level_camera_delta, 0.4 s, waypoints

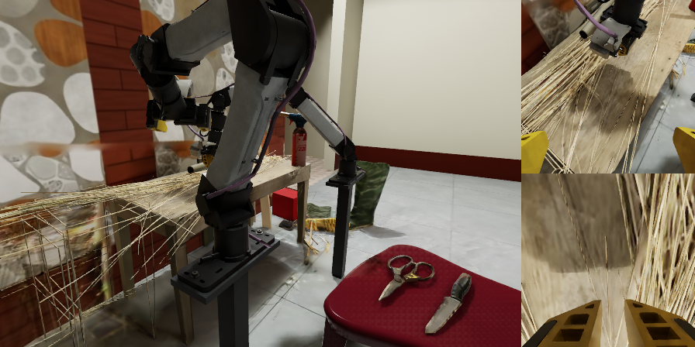R -174 230 964, -15 99 -7, -86 -10 51, 17. L -199 66 717, 0 60 80, 100 -1 0, 94. Camera 288, 0 25 97, 100 0 0

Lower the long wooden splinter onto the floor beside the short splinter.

R498535495496497491499 L500500500500500500501
